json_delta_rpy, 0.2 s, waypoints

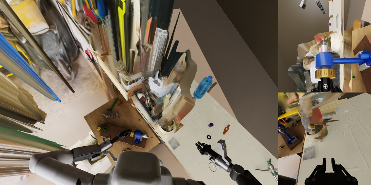R 262 -382 88, 65 61 -46, 52 -79 -32, 14. L 318 87 99, 58 -81 -1, -1 0 -100, 24. Camera 37 12 1202, 47 2 -88, 5 -100 1

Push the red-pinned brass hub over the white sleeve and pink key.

{"right": {"position": {"x": -83.6, "y": -124.5, "z": 10.0}, "rotation": {"roll": -12.2, "pitch": -6.9, "yaw": -10.9}}, "left": {"position": {"x": -0.1, "y": 0.0, "z": 0.1}, "rotation": {"roll": -0.6, "pitch": -0.1, "yaw": 0.1}, "grip": 0.00}}
